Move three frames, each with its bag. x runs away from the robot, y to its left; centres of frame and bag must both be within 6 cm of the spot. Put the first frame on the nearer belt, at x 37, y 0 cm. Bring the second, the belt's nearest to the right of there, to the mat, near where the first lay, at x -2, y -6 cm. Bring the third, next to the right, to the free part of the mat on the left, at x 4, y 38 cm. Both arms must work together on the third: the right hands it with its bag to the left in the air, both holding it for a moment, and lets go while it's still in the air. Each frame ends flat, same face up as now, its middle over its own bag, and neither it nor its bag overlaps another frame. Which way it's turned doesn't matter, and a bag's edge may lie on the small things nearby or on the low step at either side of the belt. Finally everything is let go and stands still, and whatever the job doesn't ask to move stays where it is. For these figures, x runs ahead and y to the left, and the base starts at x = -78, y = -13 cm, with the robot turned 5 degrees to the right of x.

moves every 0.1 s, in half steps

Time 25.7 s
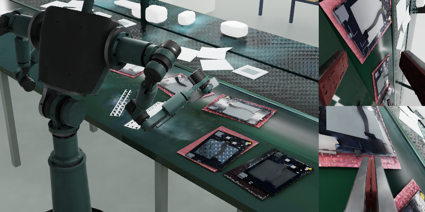C528 R545773798493548588585456531000e485762709 L428754876574558534553419523050e334762815 E500562

R509528511499522545500e498498508
R508526509499522542500e498498508
R507524508501518537500e497498506
R504520507501516532500e499498505
R504516507499514526500e499498505
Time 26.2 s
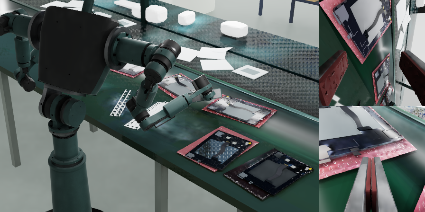C528 R546779800492545589599490514000e484761711 L428754876574558534553419523050e334762815 E500562

R503514505499510522500e499498505
R502510503500506516500e500498504
R502506503501504509500e499500503
Re497500499
hold
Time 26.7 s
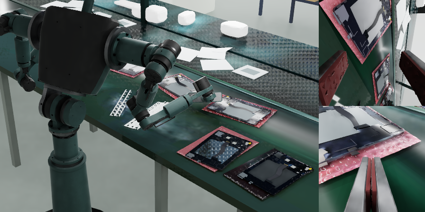C528 R547781801492545589600500509000e484761712 L428754876574558534553419523050e334762815 E500562

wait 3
R500502500
R498504501
R498504501
R501504502
R501504502
hold
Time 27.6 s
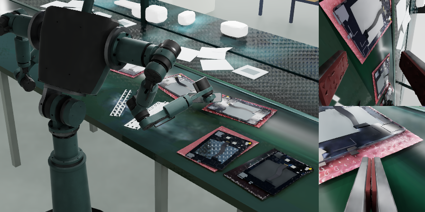C528 R546782802492544589600500509000e484761712 L428754876574558534553419523050e334762815 E500562

R498504501
R499504503
R499504503
R501504502
R501504502
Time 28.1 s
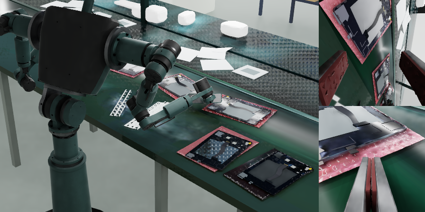C528 R546783802492544589600500509000e484761712 L428754876574558534553419523050e334762815 E500562

R500504500e503504489
R500504500e502504487
R500504500
R500506500
R500506500
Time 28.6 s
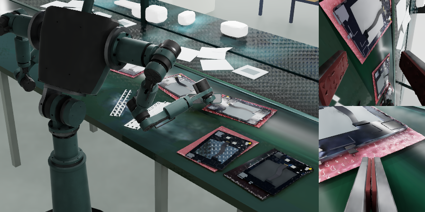C528 R546783803492544589600500509000e485762711 L428754876574558534553419523050e334762815 E500562

R500504500
R500504500
R500506500
R499506498
R500500500
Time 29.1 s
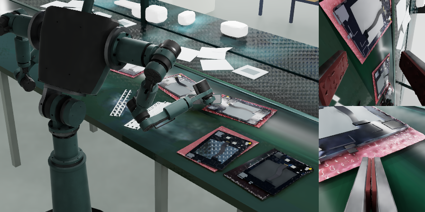C528 R546784803492543590600500509000e484762711 L428754876574558534553419523050e334762815 E500562

R500500500
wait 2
R501498502
R501498506
R501500509
R502500511
R502500511
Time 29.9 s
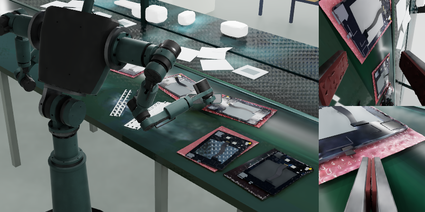C528 R547784804492544590600500509000e485761711 L428754876574558534553419523050e335762815 E500562

R502500511
R502500511
R502502511
R503502512
R501500513
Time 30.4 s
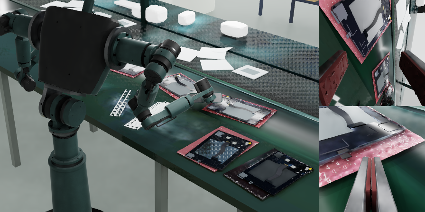C528 R548784807492544590600500508000e486761713 L428754876574558534553419523050e335762815 E500562

R501500513
R501500513e512504493
R501500513e512506493
R502502511
R502500511
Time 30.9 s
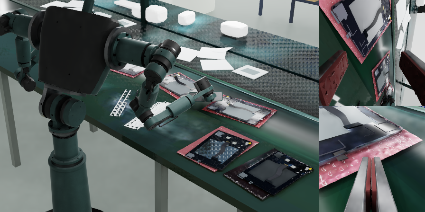C528 R548784810493544590600500508000e488762713 L428754876574558534553419523050e335762815 E500562

R500502512
R501502513
R502500515
R501500513
R500500512e512504493
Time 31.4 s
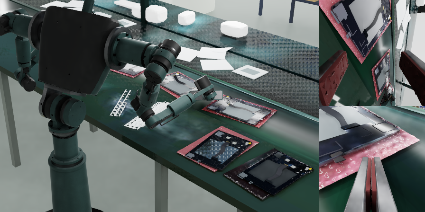C528 R549784814493544590600500508000e490761714 L429754876574558534553419523050e335762815 E500562

R500500512e514506492
R500502512
R501500513
R502502515
R501502509
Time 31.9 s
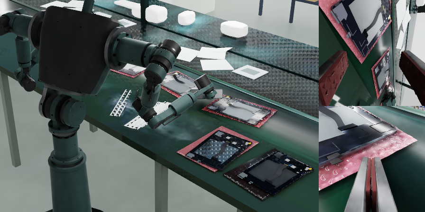C528 R550784817493544590600500508000e492762714 L429754876574558534553419523050e335762815 E500562

R498476492
R494452483e503506486
R496472489e506506487
R499494498
hold
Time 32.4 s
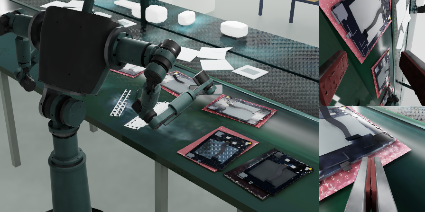C528 R549778815492544590600500508000e492762713 L428754876574558534553419523050e335762815 E500562

hold
hold
R492496502502498499500e504502495
R477486509502490496500e516508481
R454480513504480495500e534514463
R426486509506472494500e544516448
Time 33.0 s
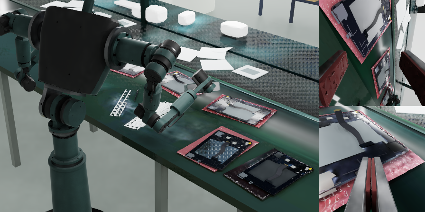C528 R541775817484542589598497519000e497764708 L428754876574558534553419523050e335762815 E500562

R401500501502466496500e546516437
R383514491497464499500e546512437
R378526480495466503500e541508443
R397532473493472504500e532504453
R437524480493484504500e520502472
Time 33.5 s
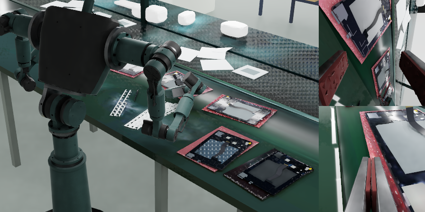C528 R515779813460543581589499545000e507766694 L428754876574558534553419523050e335762815 E500562

R479510492497494502500e508500490
hold
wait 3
R498502501
R498504501
R500504500
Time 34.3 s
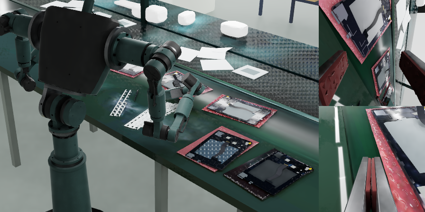C528 R511781812457544579588500548000e508766692 L428754876574558534553419523050e335762815 E500562

R499506498
R499506498
hold
R498504501
R498504501
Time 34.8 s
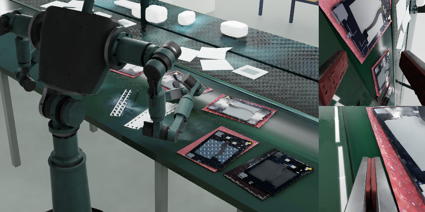C528 R511782812457544579588500548000e508766692 L428754876574558534553419523050e335762815 E500562

R500504500
R500506500
R498506501
hold
R500504500
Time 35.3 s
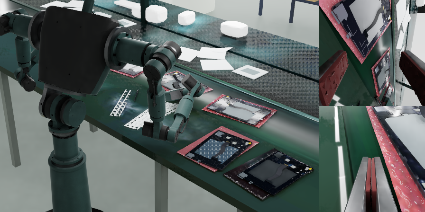C528 R511783812457544579588500548000e508766692 L428754876574558534553419523050e335762815 E500562

R500504500
R500504500
R498506501
R498506501
R500504500
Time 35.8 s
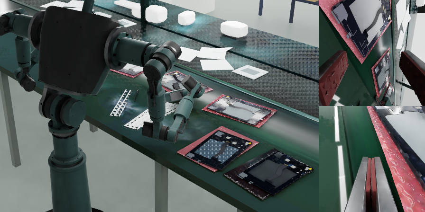C528 R511784812457544579588500548000e508767691 L428754876574558534553419523050e335762815 E500562

R500504500
R500506500
R500500500
R500500500
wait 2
R502500503
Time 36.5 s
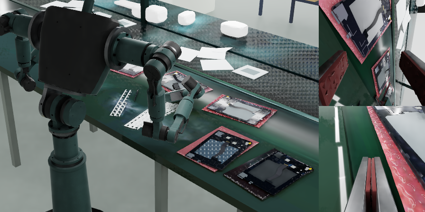C528 R511784812457543579588501548000e508767691 L428754876574558534553419523050e335762815 E500562

R505500504
R506500506
R509502507
R509500507
R509500507
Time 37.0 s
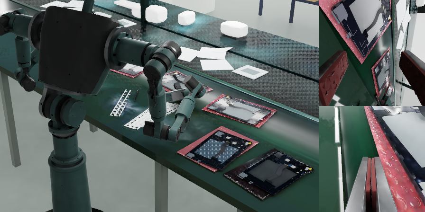C528 R513784813457543579588501548000e509766693 L428754876574558534553419523050e335762815 E500562

R510500508
R511500510
R511502510
R510502508
R510500508
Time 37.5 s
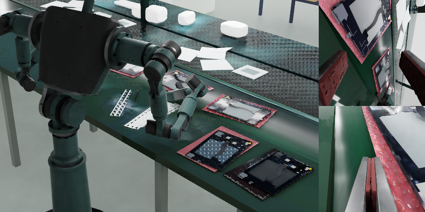C528 R515784815456543579588501548000e511766695 L428754876574558534553419523050e335762815 E500562

R510500508
R511502507
R512502509
R511502510
R510500508
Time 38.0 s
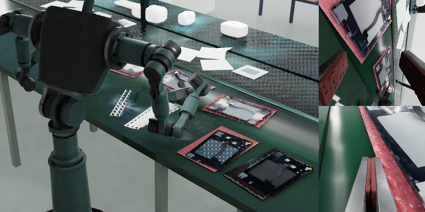C528 R517784818456543579588501548000e514765698 L428754876574558534553419523050e335762815 E500562

R510500508
R511502510
R511502510
R510500508
R510500508
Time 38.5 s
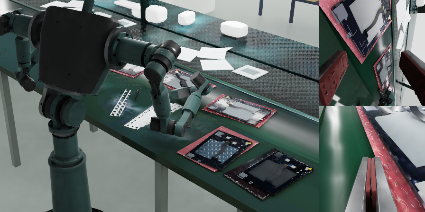C528 R520784820456543579588501548000e515765700 L428754876574558534553419523050e335762815 E500562

R510502508
R511502510
R511500510
R511500510
R510500508
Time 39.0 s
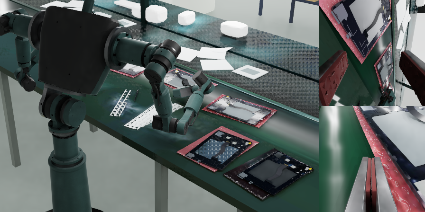C528 R522784822456543579588501548000e518764702 L428754876574558534553419523050e335762815 E500562

R510502508
R511502510
R511500510
R509500511
R508502509
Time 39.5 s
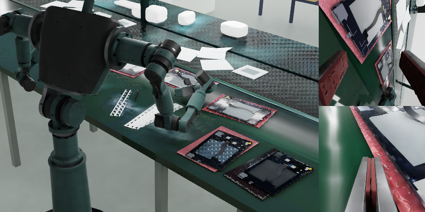C528 R525784825456543579588501548000e520763705 L428754876574558534553419523050e335762815 E500562

R510502508
R511500510
R511500510
R511502510
R509502511
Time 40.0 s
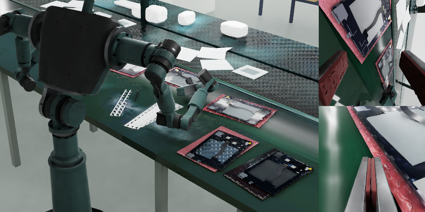C528 R527784827456543579588501548000e522762707 L428754876574558534553419523050e335762815 E500562

R509500511
R511500510
R510502508
R510504508
R510504508
